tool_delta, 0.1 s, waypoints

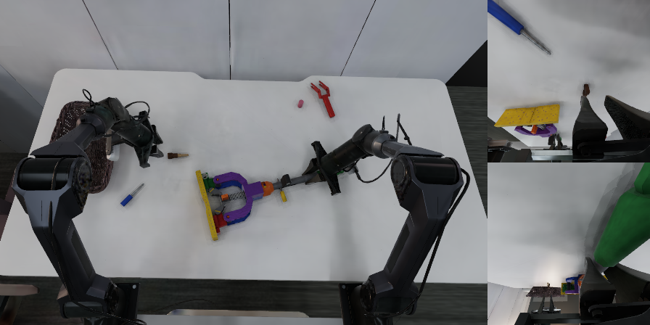R 221 882 349, -52 84 -13, 27 2 -96, 21. L -231 831 417, 31 95 6, -14 -2 99, 35. Camera 903, 2 91 41, 100 -3 0

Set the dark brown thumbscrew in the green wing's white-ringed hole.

R500500500500500500479 L494502497500498497499
